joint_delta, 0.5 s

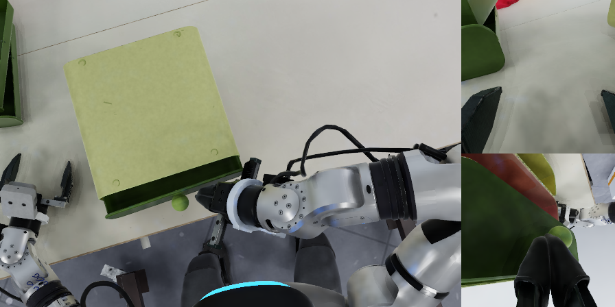R joints -137 -64 92 -42 -38 -28 25, 182 46 200, 28 59 -76, -90 44 2, 0. L joints -8 44 24 33 -22 -13 -48, 307 321 24, 93 -29 -25, -33 -93 -14, 82. Camera 132 16 824, 16 -3 -99, -19 -98 0

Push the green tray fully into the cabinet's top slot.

R516518513568442463448500
